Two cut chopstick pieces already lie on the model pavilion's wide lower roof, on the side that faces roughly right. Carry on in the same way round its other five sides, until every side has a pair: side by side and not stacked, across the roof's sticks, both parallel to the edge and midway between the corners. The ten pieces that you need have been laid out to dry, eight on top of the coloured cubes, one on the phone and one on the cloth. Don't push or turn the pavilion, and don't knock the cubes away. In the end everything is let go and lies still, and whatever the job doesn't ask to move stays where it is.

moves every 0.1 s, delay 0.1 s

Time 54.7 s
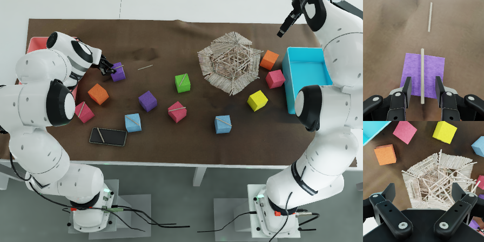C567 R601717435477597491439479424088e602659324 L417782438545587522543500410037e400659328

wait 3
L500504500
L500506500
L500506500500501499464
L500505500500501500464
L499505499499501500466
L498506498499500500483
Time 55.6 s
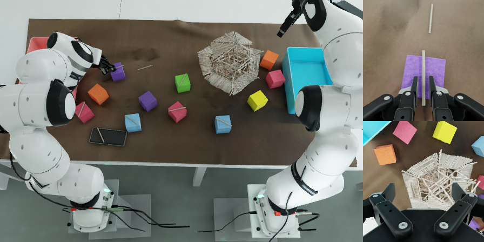C567 R601717435477597491439479424088e602659324 L418781439545586522543501410003e400659328

L499498499
L500488499
L509479501497500499500
L519469502496499498498
L531466504495499497498
L539466504494499497498
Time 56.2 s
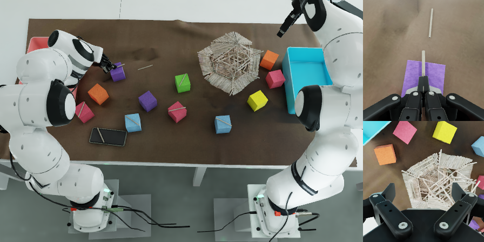C567 R601717435477597491439479424088e602659324 L421779440546586522543499410003e401659328

L543470503494499497498
L544475503493498497498
L544478503493498497498
L543480504492498497498
L542481506492498497498
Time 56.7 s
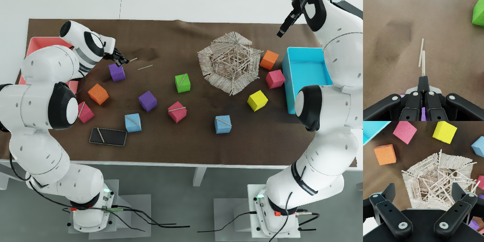C567 R601717435477597491439479424088e602659324 L439771442550584518545492411003e403659327

L542483508492498497498
L541485509492498498498
L542487510492499498498
L542487510492499498498
L542487511492499498498
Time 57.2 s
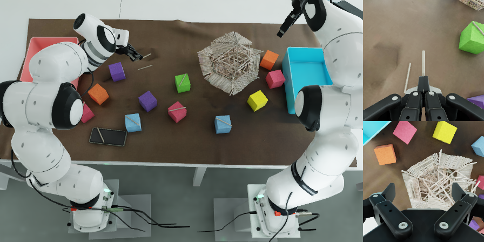C567 R601717435477597491439479424088e602659324 L456766444554583514547484413003e406660330

L542487511492498498498
L542487511492498498498
L542487511492498499498
L542487511492499499498
L542487512492499499498
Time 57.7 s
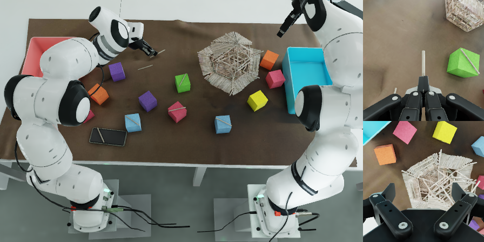C567 R601717435477597491439479424088e602659324 L472763447558581510548476416003e410663334

L542488512492499499498
L541490513492498499498
L541490513492498499498
L542491513492499499498
L542491513492499500498
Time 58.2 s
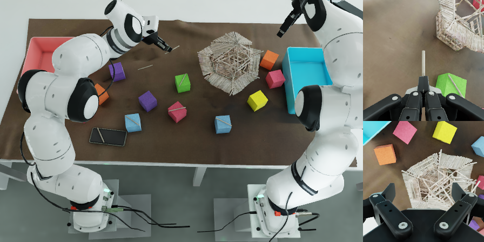C567 R601717435477597491439479424088e602659324 L489760450561579505549468419003e414667340

L543492514492499500498
L543493514492499500498
L543494515492499500498
L542495515492498500498
L542496516493498500498
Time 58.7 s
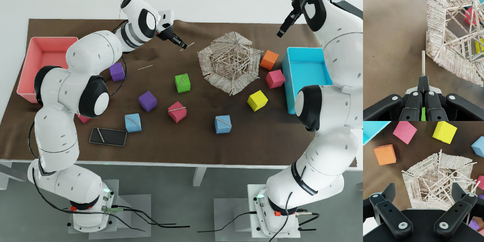C567 R601717435477597491439479424088e602659324 L508758453565576500548459423003e421675348

L543496516493498500498
L543497516493499500498
L543497516493499500498
L541498516493499500498
L537500514494499501498
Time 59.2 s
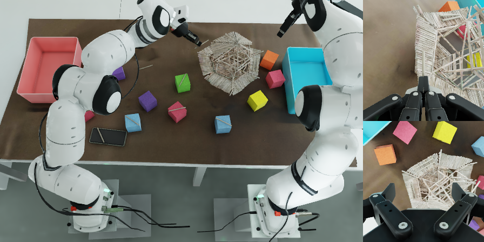C567 R601717435477597491439479424088e602659324 L524758456568574496548452427003e427684354

L527500512495499502498
L522502509496499502498
L517502506496500502498
L513501504497500503498
L509502502497500503498
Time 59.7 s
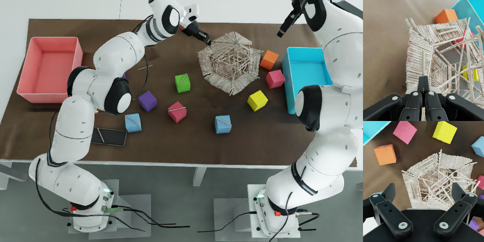C567 R601717435477597491439479424088e602659324 L535760458569572493548447430003e432695359

L506502500498500503498
L504503498498500504498
L502501498499500504498
L501501498499499504498
L501502498499499504498
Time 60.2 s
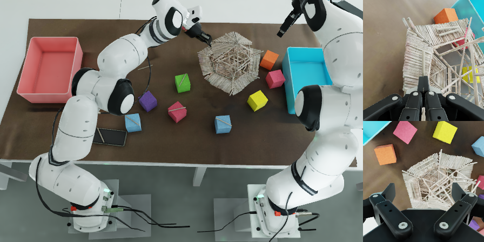C567 R601717436478597491439479424088e602659324 L538763458570571491547446430003e434698360

L500502498499499504498
L499501499500499504498
L499499500500499504498
L498498501500499503498
L498497501500499503498
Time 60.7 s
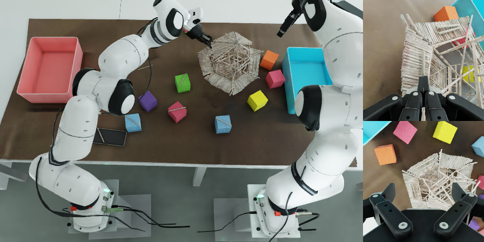C567 R601717436478597491439479424088e602659324 L538764457569571491547445431003e434699360

L498497501500499503498
L498497501500499503498
L499496501
L499496500
L499498499
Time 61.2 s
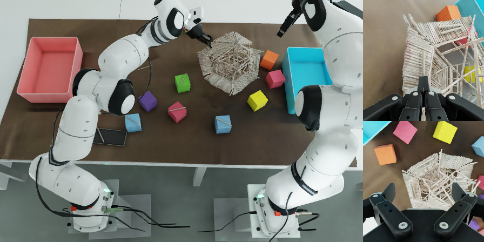C567 R601717436478597491439479424088e602659324 L538764457568573492549447431003e434699360

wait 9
L499502498
L499504499
L499505499500500500514
L499505499500500500508
L493500502500500500507
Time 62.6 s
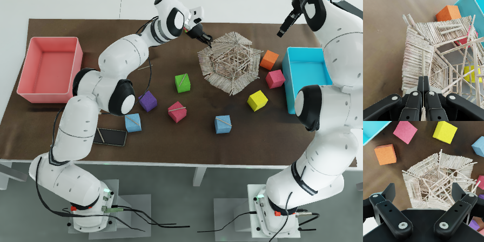C567 R601717436478597491439479424088e602659324 L538764457567573491549447431015e434698360

L486493504500500500495
L473488507502501501500
L462484508503501501500
L453485505504502502526
L449489501505504502526
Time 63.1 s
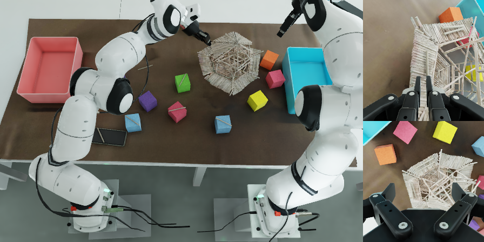C567 R601717436478597491439479424088e602659324 L532761460567574493550448431011e432696360

L448494496507505503524
L448499493508505504511
L449504491508505504500
L449507491509505504500
L450511491510505504500
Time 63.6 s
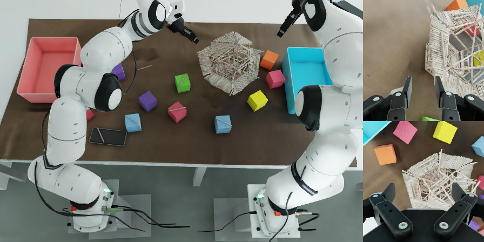C567 R601717436478597491439479424088e602659324 L515759461564577495548455425036e424687357

L451513490510505504500
L452515489510504505500
L453516489511504505500
L454517489511504505500
L454518488510505504500
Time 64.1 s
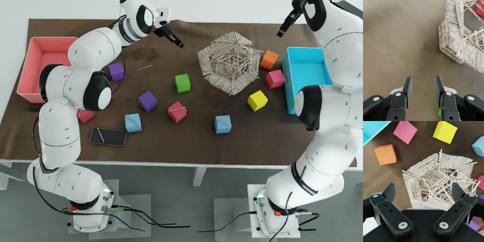C567 R601717436478597491439479424088e602659324 L498764460560580500546466418036e418678352

L454519488510505504500
L454519488510505504500
L456519489510504504500
L457518488510504504500
L458518488510504503500
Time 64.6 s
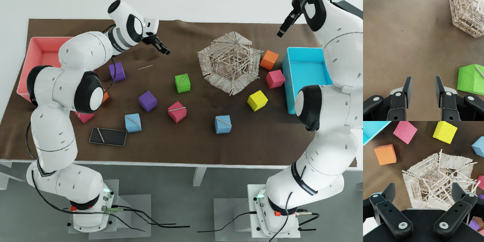C567 R601717436478597491439479424088e602659324 L480773456554584505542478412036e413673347

L459518488510504503500
L459518489510504503500
L459518489510504503500
L460518490510504503500
L461518490509504502500
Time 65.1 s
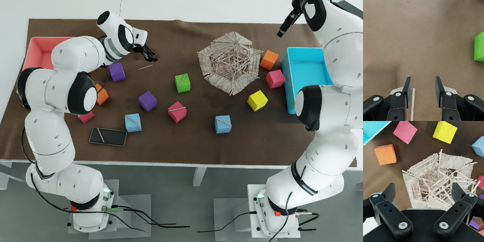C567 R601717436478597491439479424088e602659324 L464782453549586510538489408036e410670345

L464520491509503502500
L469519493508503502500
L478515495507502501500
L486513497505501500500
L491512499505500499500
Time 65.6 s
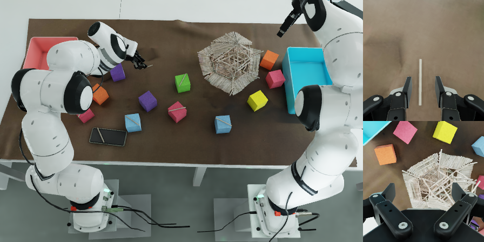C567 R601717436478597491439479424088e602659324 L453790450546588513534496406036e408669344

L493511501505500499500
L496512503504500499500
L497512504503500499500
L499512506503500499500
L500511508503499499500
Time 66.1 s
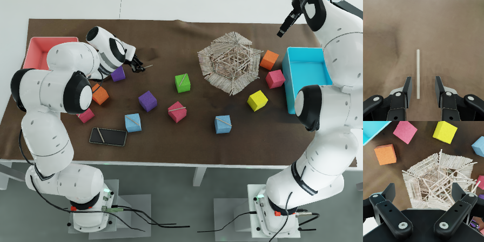C567 R601717436478597491439479424088e602659324 L451793448546588514533498406036e407669344

L500511508503499498500
L501512508503499498500
L500512508503499498500
L500510509503499498500
L500507509503499498500
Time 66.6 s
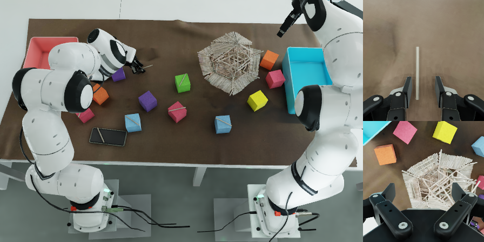C567 R601717435478597491439479424088e602659324 L451796448546588514533498406036e407670345

L500505509504499498500
L501503509504499498500
L501503509503500499500
L500504508503500499500
L500504507
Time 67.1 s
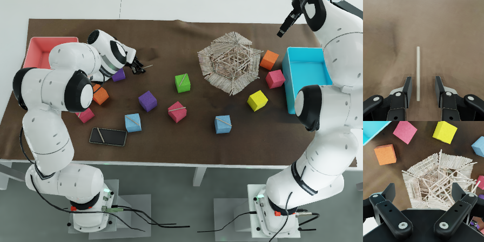C567 R601717435478597491439479424088e602659324 L451797448546587515533499406036e407670346

L500503506
L500503505
L501503504
L501503504
L501503503
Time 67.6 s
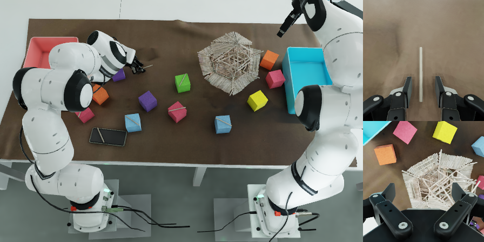C567 R601717435477597491439479424088e602659324 L451797449547587517533500406036e407671346

L501503502
L500503501
L500503501
L500503501
L500503501
L500503500
L500503500
L500503500
L500503500
L500502500
L500502500
L500502500500500500464
L500502500500500500464
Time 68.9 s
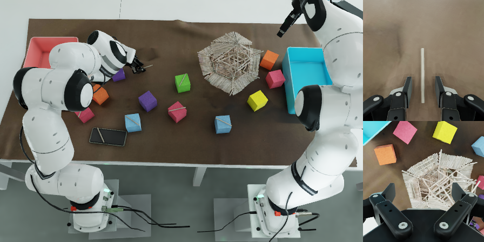C567 R601717435477597491439479424088e602659324 L451797450547587517533500406034e407671347

L501502499499500500467
L501500496499500500483
L502492494
L503483494
L511472496497499499500
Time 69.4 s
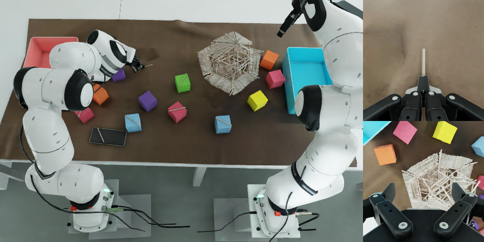C567 R601717435477597491439479424088e602659324 L451797451547586518534501406003e407671347

L518462498496499498497
L528456499494498497497
L534455499493497497497
L538459499492497497497
L539463499491497497497
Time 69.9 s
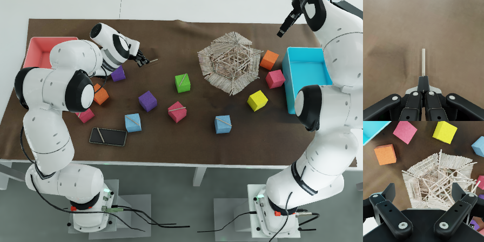C567 R601717435477597491439479424088e602659324 L461787454551585516537495407003e409671346

L539467499491497497497
L538470501491496497497
L537472503491496498497
L538475504490497498497
L539475505490497498498
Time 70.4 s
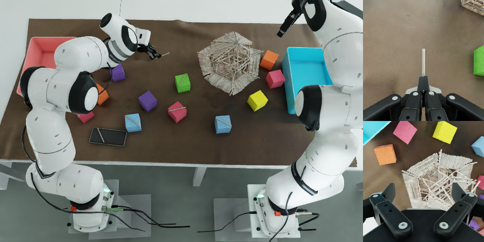C567 R601717435477597491439479424088e602659324 L476778456556582511541485410003e412672347

L539475506490497498497
L539475507491496499497
L539475506491496499497
L540475506491497499497
L540475506491497499497
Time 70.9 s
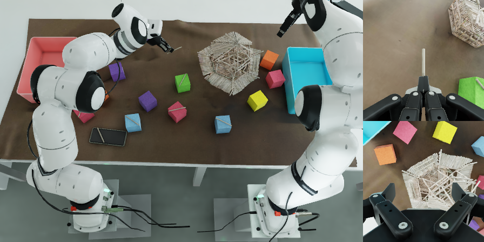C567 R601717435477597491439479424088e602659324 L491772458559580507544475414003e416675350

L539475506490497499497
L539475506490497499498
L539475506490497499498
L540475506491497500497
L540476506491497500498
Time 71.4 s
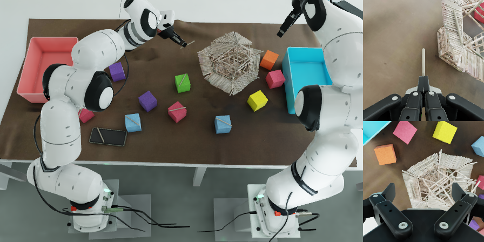C567 R601717435477597491439479424088e602659324 L508764461564577500546462419003e421683355

L541476505491497500498
L542478504491497500498
L542479503491497500498
L541483500491497501497
L538487497492497501498
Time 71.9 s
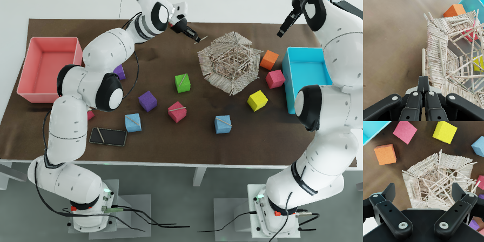C567 R601717435477597491439479424088e602659324 L522759463568573496547453425003e426691359

L529490496494498502498
L522495494495499503497
L516497493495499503497
L513497492496499503497
L509498492497500504498
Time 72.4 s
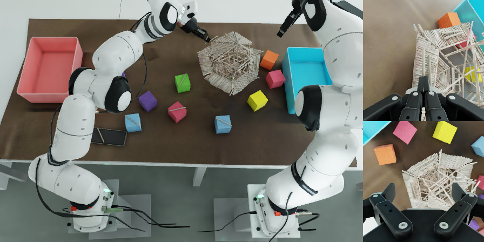C567 R601717435477597491439479424088e602659324 L533760462570571493547447430003e431699362

L507498492498500504497
L505498492498500504498
L503496492498500504498
L503496493499500504498
L502496493499500504498
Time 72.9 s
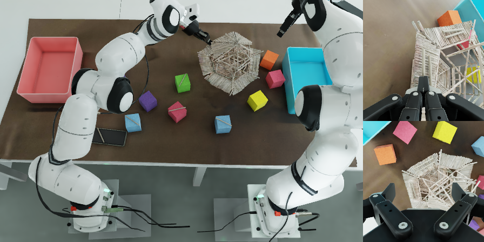C567 R601717435477597491439479424088e602659324 L535764461570571492547446431003e432701362

L502496494499500504498
L502494494500500504498
L502493494500500504497
L502491495500500504498
L502490495500500504498
